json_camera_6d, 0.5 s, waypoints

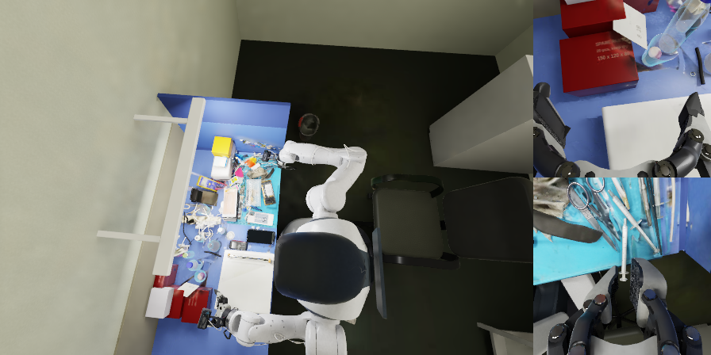R 80 -89 1370, -17 19 97, 29 -93 23, 12. L -262 594 1009, -78 1 63, 24 -92 30, 121. Camera 1329, -1 -30 -95
{"right": {"position": [0.080, -0.089, 1.370], "rotation": [-0.941, -0.322, -0.108, 0.291, -0.929, 0.230], "gripper": 0.012}, "left": {"position": [-0.262, 0.594, 1.009], "rotation": [-0.580, -0.384, -0.719, 0.236, -0.923, 0.303], "gripper": 0.121}}

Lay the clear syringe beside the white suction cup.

{"right": {"position": [0.080, -0.080, 1.406], "rotation": [-0.934, -0.344, -0.101, 0.315, -0.921, 0.229], "gripper": 0.012}, "left": {"position": [-0.262, 0.594, 1.009], "rotation": [-0.580, -0.384, -0.719, 0.236, -0.923, 0.303], "gripper": 0.121}}
